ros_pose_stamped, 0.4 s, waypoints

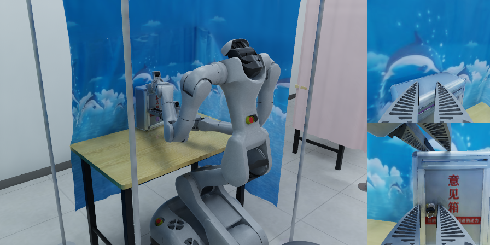R 666 -2 142, 98 18 0, 18 -98 0, 40. L 709 -24 293, 91 -39 -16, -40 -92 0, 40. Camera -1007 1163 801, 72 -61 -34, -65 -76 0
right_pose: {position: {x: 0.6663, y: -0.0017, z: 0.1416}, orientation: {x: -0.704, y: -0.061, z: -0.705, w: 0.065}}
right_gripper: {position: 0.0399}
left_pose: {position: {x: 0.7088, y: -0.0243, z: 0.2928}, orientation: {x: 0.744, y: -0.154, z: 0.636, w: 0.133}}
left_gripper: {position: 0.0396}

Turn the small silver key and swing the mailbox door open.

right_pose: {position: {x: 0.6691, y: -0.0037, z: 0.1408}, orientation: {x: -0.705, y: -0.061, z: -0.704, w: 0.062}}
right_gripper: {position: 0.0270}
left_pose: {position: {x: 0.7061, y: -0.0221, z: 0.2694}, orientation: {x: 0.760, y: -0.159, z: 0.618, w: 0.127}}
left_gripper: {position: 0.0401}
